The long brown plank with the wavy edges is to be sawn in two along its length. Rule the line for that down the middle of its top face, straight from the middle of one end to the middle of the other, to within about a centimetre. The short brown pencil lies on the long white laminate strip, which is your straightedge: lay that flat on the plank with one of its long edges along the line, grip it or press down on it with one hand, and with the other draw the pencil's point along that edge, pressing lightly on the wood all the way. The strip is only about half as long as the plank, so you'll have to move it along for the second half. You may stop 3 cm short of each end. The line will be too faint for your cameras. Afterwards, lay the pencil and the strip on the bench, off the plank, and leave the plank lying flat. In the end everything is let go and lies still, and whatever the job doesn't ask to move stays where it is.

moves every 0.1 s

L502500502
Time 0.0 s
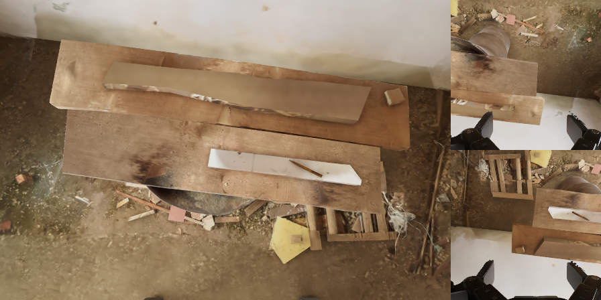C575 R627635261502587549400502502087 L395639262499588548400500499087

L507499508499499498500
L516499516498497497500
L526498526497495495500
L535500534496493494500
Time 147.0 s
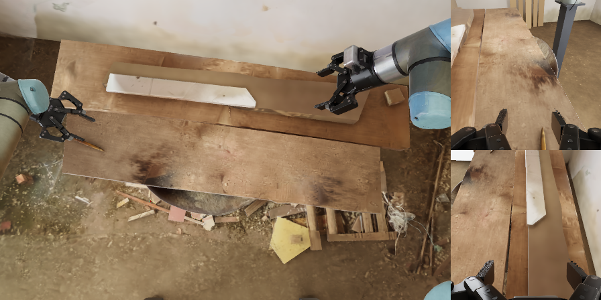C575 R562698343443582506511501599087 L410720325573564475467500406062

L528460519506494520517
L528459518507494520500
L519473512504497513500
L508489504502499505500
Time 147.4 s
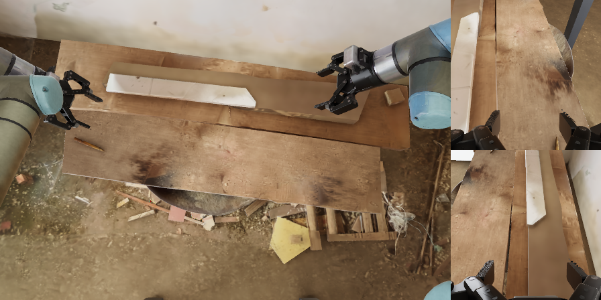C575 R562698343443582506511501599087 L418708330559579483473500404073

hold
hold
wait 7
L504502502500500502500
L513509509498500507500
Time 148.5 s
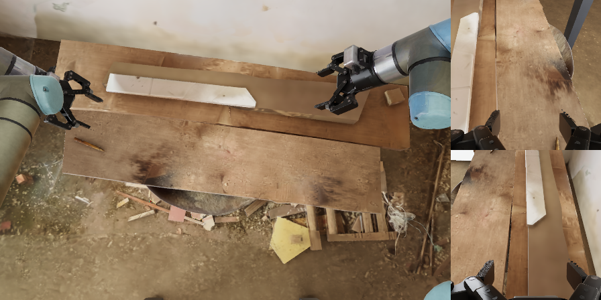C575 R562698343443582506511501599087 L418709331558579483473500404073

L526518518497500514500
L541525528497500520500
L552529534498499525500
L563530539501497528500
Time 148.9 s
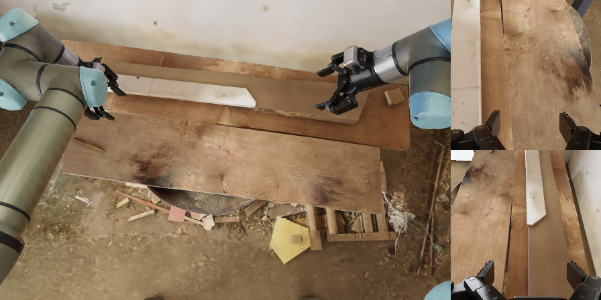C575 R562698343443582506511501599087 L432718340537591481475490404073

L570528541504495529500
L574523540508494527500
L573518537510494524500
L568512531511494519500
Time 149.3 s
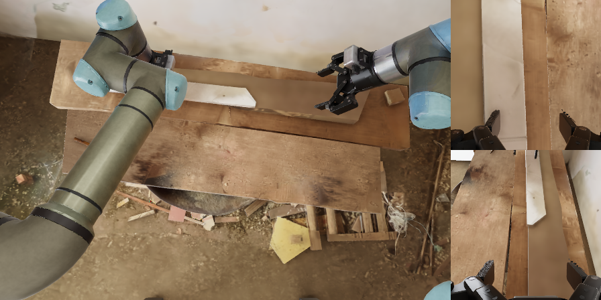C575 R562698343443582506511501599087 L457726355507599491486492401073

L556507523511495514500
L538503513508497508500
L518501505504499504500
L507500502
